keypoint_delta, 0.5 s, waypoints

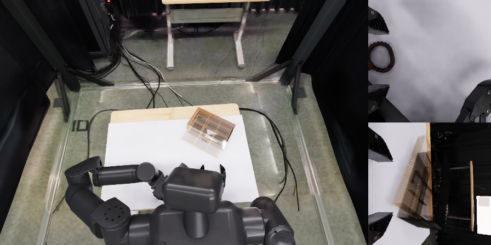R 139 1125 337, -1 27 96, 100 0 1, 53. L -53 1139 201, 11 99 10, 77 -2 -64, 48. Camera 1206, 0 89 46, 100 0 0

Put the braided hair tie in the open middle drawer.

R500500500505500500496500500 L495495471502500500495498507
